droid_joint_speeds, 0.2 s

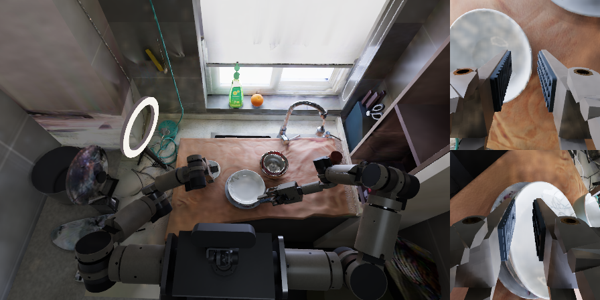R joints 25 75 103 92 -128 -46 -17, 308 -158 107, -2 80 -60, 57 50 65, 14. L joints -142 -114 151 -86 -30 115 -4, 424 82 97, 22 -13 -97, -95 -28 -17, 23. Camera -86 -21 1238, 50 3 -87, 3 -100 -2

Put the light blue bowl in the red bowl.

[0.00, 0.00, 0.00, 0.00, 0.00, 0.00, 0.00, 0.82, -0.05, 0.06, 0.06, 0.00, -0.10, -0.06, -0.05, 0.68]
